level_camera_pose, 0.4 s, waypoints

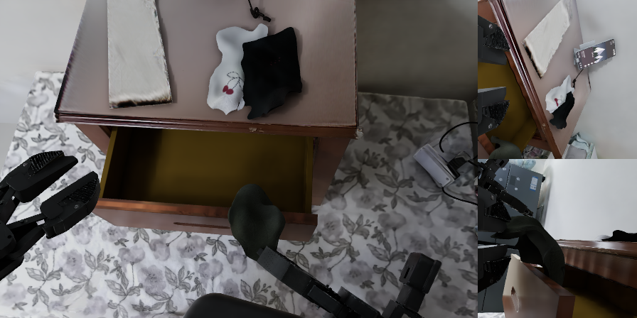R -4 581 70, -81 -9 58, 2 99 17, 16. L -251 486 170, 53 41 74, 81 0 -59, 29. Camera 1051, -7 93 35, 100 7 0
R499645268419491558502599517016 L437621293553541574581500441029

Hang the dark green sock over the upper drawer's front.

R499654262421479558504592540001 L437621293553541574581500441028
